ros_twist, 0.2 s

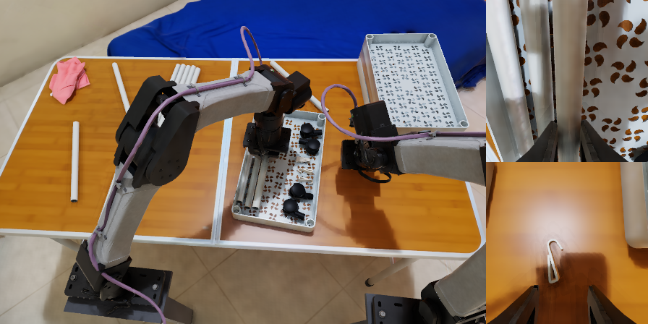R 356 -196 36, 51 1 -86, 4 -100 1, 34. L 328 25 41, -3 3 -100, -9 -100 -2, 15. Camera -78 0 731, 49 10 -87, 11 -99 -5

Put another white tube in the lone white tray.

right_twist: {linear: {x: 0.042, y: 0.004, z: -0.066}, angular: {x: 0.00, y: 0.00, z: 0.00}}
right_gripper: {position: 0.035}
left_twist: {linear: {x: 0.000, y: 0.008, z: -0.064}, angular: {x: 0.00, y: 0.00, z: 0.00}}
left_gripper: {position: 0.000}
